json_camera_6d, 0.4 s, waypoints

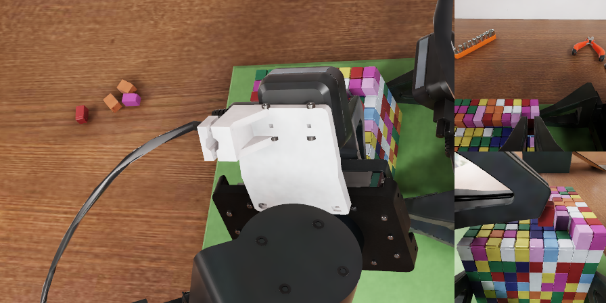R 105 1 757, -86 7 51, 16 -91 38, 81. L 72 -21 710, 28 -74 61, 91 0 -41, 6. Camera 698, -37 -41 -83
{"right": {"position": [0.105, 0.001, 0.757], "rotation": [-0.487, -0.410, -0.771, 0.158, -0.910, 0.385], "gripper": 0.081}, "left": {"position": [0.072, -0.021, 0.710], "rotation": [-0.310, -0.669, -0.675, 0.910, -0.003, -0.415], "gripper": 0.006}}

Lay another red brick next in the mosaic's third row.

{"right": {"position": [0.105, 0.001, 0.757], "rotation": [-0.487, -0.411, -0.771, 0.158, -0.909, 0.385], "gripper": 0.078}, "left": {"position": [0.071, -0.023, 0.715], "rotation": [-0.299, -0.675, -0.675, 0.915, -0.004, -0.403], "gripper": 0.003}}
